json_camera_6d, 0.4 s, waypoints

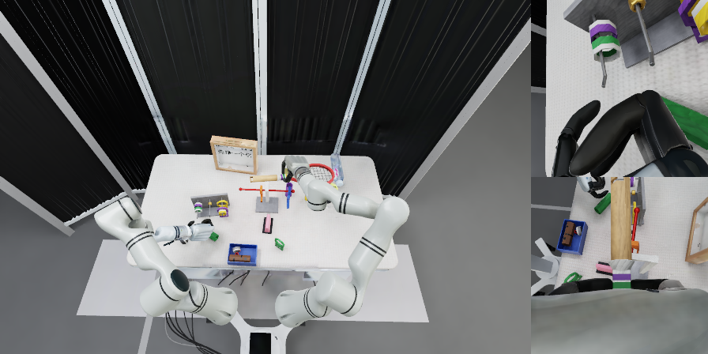R 72 1 1136, -58 53 62, -10 -80 59, 19, tips -14 99 105, -32 119 133, -29 87 77, -41 86 60, -60 81 54. L -298 211 1282, -44 -7 90, 80 42 43, 43, tips 19 91 117, 42 125 140, 36 84 80, 49 85 63, 64 81 53. Camera 1255, -1 -56 -83
{"right": {"position": [0.072, 0.001, 1.136], "rotation": [-0.811, -0.279, -0.515, -0.097, -0.803, 0.588], "gripper": 0.019, "thumb": [-0.014, 0.099, 0.105], "index": [-0.032, 0.119, 0.133], "middle": [-0.029, 0.087, 0.077], "ring": [-0.041, 0.086, 0.060], "little": [-0.060, 0.081, 0.054]}, "left": {"position": [-0.298, 0.211, 1.282], "rotation": [0.408, -0.904, 0.126, 0.801, 0.421, 0.426], "gripper": 0.043, "thumb": [0.019, 0.091, 0.117], "index": [0.042, 0.125, 0.140], "middle": [0.036, 0.084, 0.080], "ring": [0.049, 0.085, 0.063], "little": [0.064, 0.081, 0.053]}}

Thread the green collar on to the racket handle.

{"right": {"position": [0.072, 0.001, 1.135], "rotation": [-0.811, -0.279, -0.514, -0.096, -0.804, 0.587], "gripper": 0.000, "thumb": [-0.015, 0.099, 0.105], "index": [-0.032, 0.118, 0.133], "middle": [-0.029, 0.087, 0.077], "ring": [-0.041, 0.086, 0.060], "little": [-0.060, 0.081, 0.054]}, "left": {"position": [-0.302, 0.208, 1.284], "rotation": [0.416, -0.901, 0.123, 0.799, 0.427, 0.424], "gripper": 0.049, "thumb": [0.018, 0.091, 0.116], "index": [0.042, 0.125, 0.140], "middle": [0.036, 0.084, 0.080], "ring": [0.049, 0.085, 0.063], "little": [0.064, 0.081, 0.053]}}
